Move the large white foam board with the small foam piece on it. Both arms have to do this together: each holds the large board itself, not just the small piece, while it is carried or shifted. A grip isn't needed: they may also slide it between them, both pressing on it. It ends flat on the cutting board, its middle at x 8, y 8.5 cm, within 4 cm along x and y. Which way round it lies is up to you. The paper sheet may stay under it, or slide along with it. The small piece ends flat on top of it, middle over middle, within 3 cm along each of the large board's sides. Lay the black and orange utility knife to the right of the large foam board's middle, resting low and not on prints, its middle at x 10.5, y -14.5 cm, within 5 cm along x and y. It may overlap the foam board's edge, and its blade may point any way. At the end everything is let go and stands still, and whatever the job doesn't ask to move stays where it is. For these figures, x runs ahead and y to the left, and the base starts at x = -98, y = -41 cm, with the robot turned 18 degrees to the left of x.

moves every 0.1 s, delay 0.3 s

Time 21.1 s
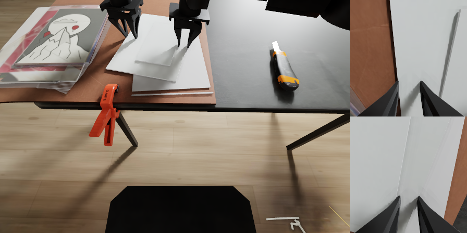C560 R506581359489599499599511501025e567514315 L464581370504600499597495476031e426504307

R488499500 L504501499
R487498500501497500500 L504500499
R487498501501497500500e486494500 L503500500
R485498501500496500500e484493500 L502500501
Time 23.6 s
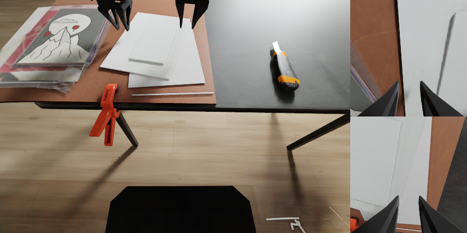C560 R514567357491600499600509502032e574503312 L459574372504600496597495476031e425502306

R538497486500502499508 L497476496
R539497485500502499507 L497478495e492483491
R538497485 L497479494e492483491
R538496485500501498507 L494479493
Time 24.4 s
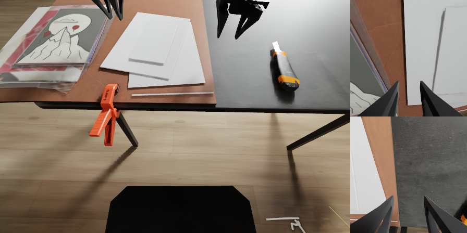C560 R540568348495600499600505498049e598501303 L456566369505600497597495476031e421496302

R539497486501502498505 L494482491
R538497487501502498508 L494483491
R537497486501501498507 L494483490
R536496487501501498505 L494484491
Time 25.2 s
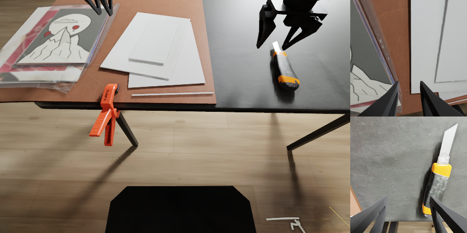C560 R564569340498600499600502493063e616500291 L452561364505600498597495476031e415492298

R519496494e510490486 L496487495
R514495493 L497488495
R512497494 L498489496
R512498494 L498489496
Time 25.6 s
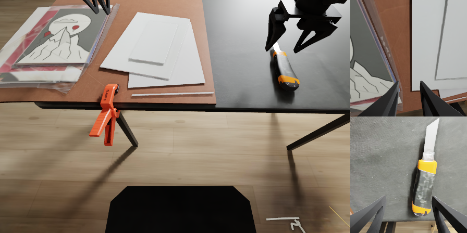C560 R570569338499600500600501492070e619499287 L451560363505600497597495476031e414491297

R511496495 L498489496
R511496496 L498488496
R511496496 L498488496
R508496497 L499489497
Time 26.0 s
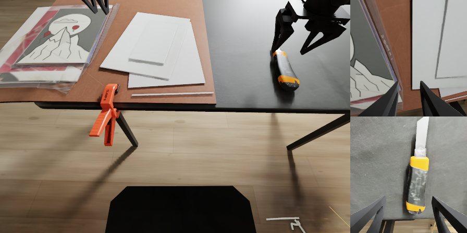C560 R573569336499600499600501492070e621498285 L451559362505600497597495475031e413491296

R505496498e502493495 L499490497
R504496499 L499491497
R503496498 L499491497
R502496498 L499491497
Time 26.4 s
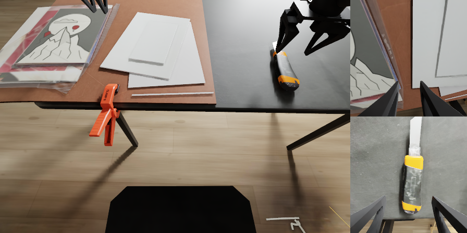C560 R575569336499600500600501492070e622498283 L451558362505600497597495475031e413490296

R502497498 L499492499
R502497498 L500496499
R502498498
R501500498
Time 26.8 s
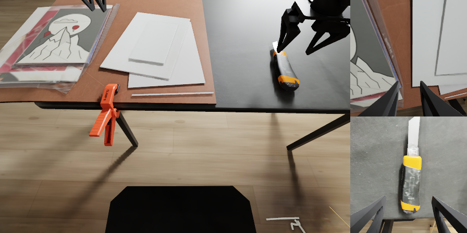C560 R575568336499600500600501492070e622496283 L450556362505600498597494475031e412490295

hold
hold
hold
hold
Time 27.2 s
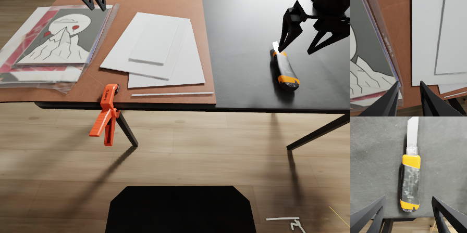C560 R575568335499600500600501492070e623497282 L450556361506600498597494475031e412489295

R501510498500501500500
R502519497
R502524494
R501520494
R500514497
R499512499
R500514498
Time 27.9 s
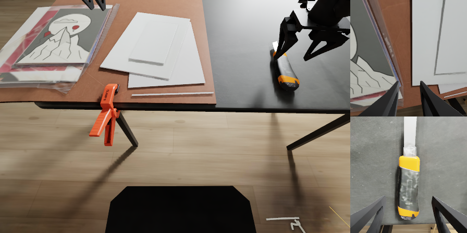C560 R576575335500600501600501491070e623500283 L450556361506600498597494475031e412489295

R499513498
R499510500
R499509500499501500491
R499509500499501500491e501512503
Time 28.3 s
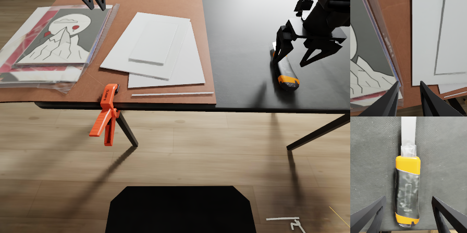C560 R577578334500600501600500491070e624502283 L450556361506600498597494475031e412489295

R498509501500500500494e501512503
R499507502
R501502502
R501500503
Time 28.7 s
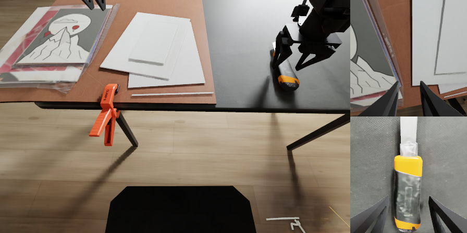C560 R576581334500600500600500491060e624504284 L450556361506600498597494475031e412489295

R501500503
R501500503
R501501502
hold
hold
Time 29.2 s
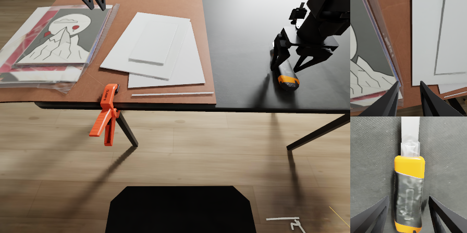C560 R576581334499600500600501491060e624505284 L450556361506600498597494475031e412489295

hold
hold
R500500500500500500460
R500500500500500500460
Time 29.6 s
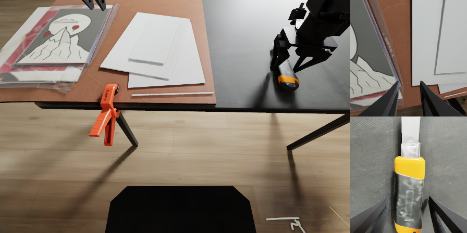C560 R576582334500600500600501491060e624505284 L450556361506600498597494475031e412489295

R500500500500500500473
R500500500500500500484
R500499500500500500484
R500499500500500500484
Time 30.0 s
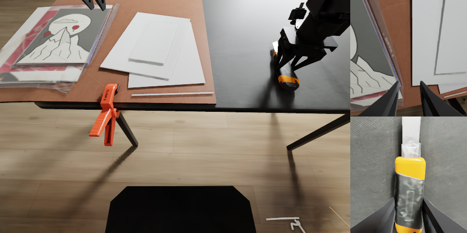C560 R576582334499600500600501491037e624505284 L450556361506600498597494475031e412489295

R500493500
R500487501
R492475504500499500490
R483462509501497500490
R470471514502495500490
R459485517502493500490
R460496513500493500490
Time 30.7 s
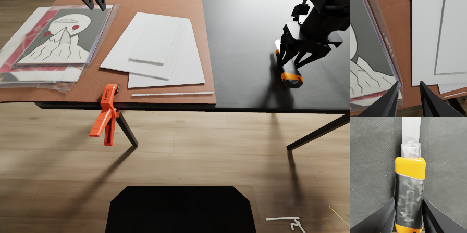C560 R575575334499600499600501491037e622503285 L450556361506600498597494475031e412489295

R462499511499494500490
R461500512498495501490
R462499511499495501490
R461499512499494500490
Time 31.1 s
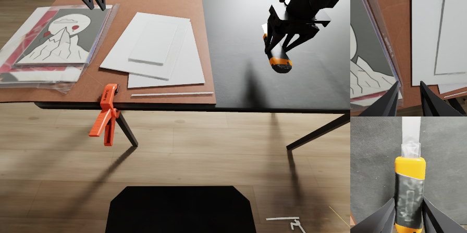C560 R561571340500600501600500499037e613499292 L450556361506600498597494475031e412489295

R462500511499494500490
R462500512499495501490
R475500506499496501490
R485507503
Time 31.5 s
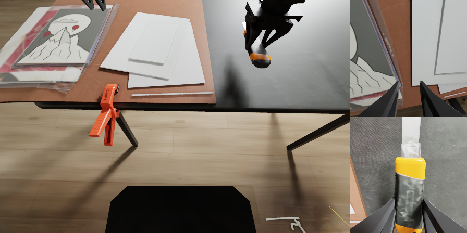C560 R550572344501600501600499505037e605500298 L450556361506600498597494475031e412489295

R488513502
R485516501499498500490
R485513500499497500490
R487507501
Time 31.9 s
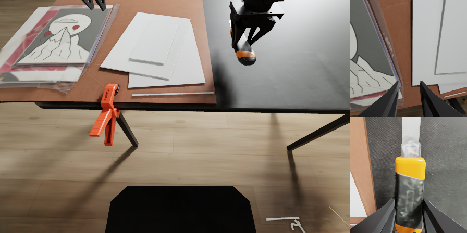C560 R544575346500600501600500507037e599501302 L450556361506600498597494475031e412489295

R490506502
R490506501
R491506500
R491506500
